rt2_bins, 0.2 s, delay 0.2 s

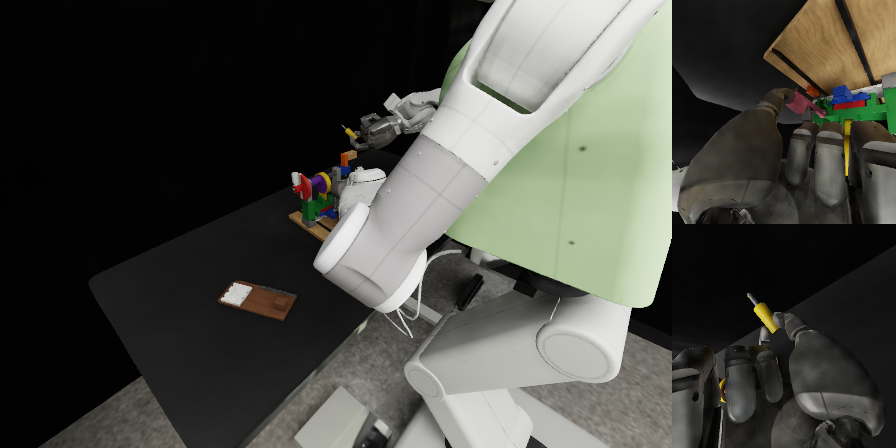R 543 -206 209, 99 1 -16, 4 -98 18, 15, tips -42 -84 194, -41 -106 195, -24 -79 96, -4 -83 91, 16 -88 80. L 386 -12 78, 18 -30 -93, 97 -11 22, 25, tips -43 78 196, -44 112 197, -25 76 99, -5 79 94, 14 82 85. Camera -67 610 564, 53 -62 -57, -76 -65 0

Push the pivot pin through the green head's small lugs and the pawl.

0 99 117 117 117 143 151 255 128 128 128 128 128 128 128 128 128 128 128 128 128 128 128 128 128 128 128 128 128 255 128 128 128 128 128 128 128 128 128 128 128 128 128 128 128
